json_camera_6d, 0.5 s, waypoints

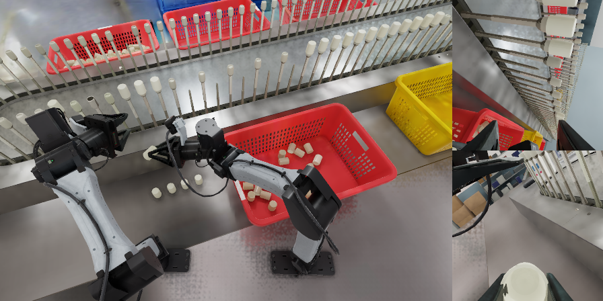R -209 4 703, -100 5 8, 5 -45 89, 28. L -276 -72 649, 34 -48 81, 5 -85 -53, 43. Camera 874, -2 -54 -84
{"right": {"position": [-0.209, 0.004, 0.703], "rotation": [-0.081, -0.893, -0.442, 0.051, -0.447, 0.893], "gripper": 0.028}, "left": {"position": [-0.276, -0.072, 0.649], "rotation": [-0.939, -0.221, 0.262, 0.053, -0.847, -0.528], "gripper": 0.043}}

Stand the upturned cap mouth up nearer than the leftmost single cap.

{"right": {"position": [-0.228, 0.082, 0.742], "rotation": [-0.505, -0.729, -0.461, 0.358, -0.663, 0.657], "gripper": 0.023}, "left": {"position": [-0.293, -0.120, 0.660], "rotation": [-0.741, -0.650, -0.169, 0.668, -0.684, -0.295], "gripper": 0.043}}
